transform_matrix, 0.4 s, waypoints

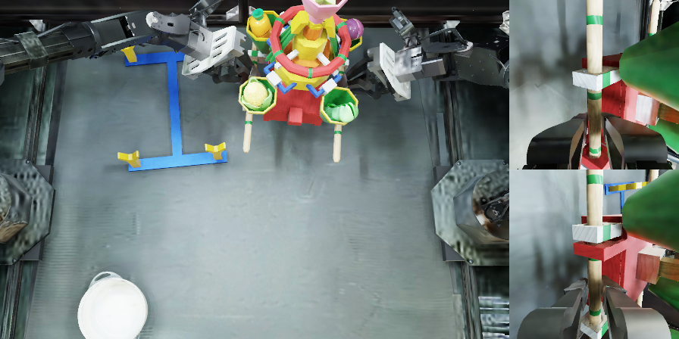R 222 -183 111, 7 82 -57, 6 57 82, 11. L 236 -19 118, -7 -76 -64, -5 -64 77, 10. Camera -151 -21 908, 26 0 -97, 0 -100 0
right matrix: -0.996 0.057 0.066 0.222 0.087 0.567 0.819 -0.183 0.009 0.822 -0.570 0.111; gripper: 0.011
left matrix: 0.996 -0.053 -0.066 0.236 -0.085 -0.639 -0.765 -0.019 -0.002 0.768 -0.641 0.118; gripper: 0.010

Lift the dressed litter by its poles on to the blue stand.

right matrix: -0.997 -0.030 -0.067 0.245 -0.072 0.574 0.816 -0.093 0.014 0.819 -0.574 0.111; gripper: 0.000
left matrix: 0.997 0.047 0.053 0.235 0.071 -0.644 -0.761 0.071 -0.002 0.763 -0.646 0.112; gripper: 0.000
